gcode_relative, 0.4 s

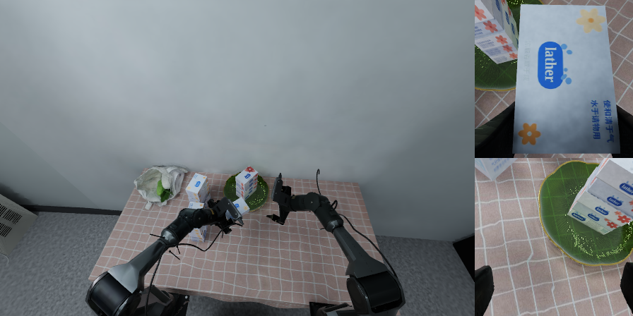R 355 -96 206, 33 51 -79, 94 -23 25, 99. L 300 82 201, 43 -46 -77, -80 -60 -9, 60. Camera -43 29 962, 65 4 -76, 7 -100 1

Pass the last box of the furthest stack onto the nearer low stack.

T1 G91 G1 X-4.8 Y-14.1 Z5.5 A-0.1 B-0.1 C-4.7 S99.8
T2 G91 G1 X-26.8 Y27.2 Z15.2 A-1.3 B2.1 C15.6 S18.9
